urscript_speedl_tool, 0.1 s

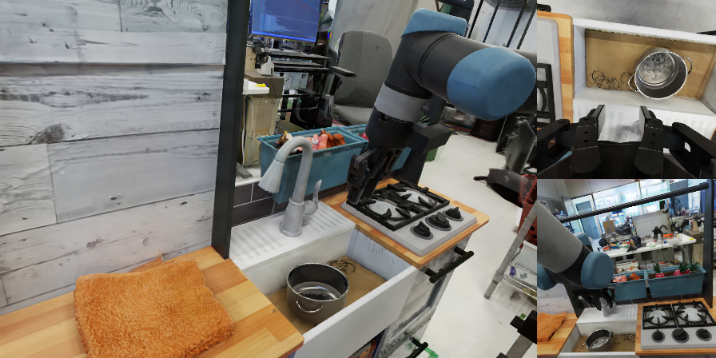R 211 261 549, -8 99 11, -73 2 -68, 39. Camera 509, 6 43 90, 99 -14 0

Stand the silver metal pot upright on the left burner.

speedl(in_tool([0.033, 0.023, 0.179, -0.01, 0.17, 0.41]), a=5)
rq_move(137)
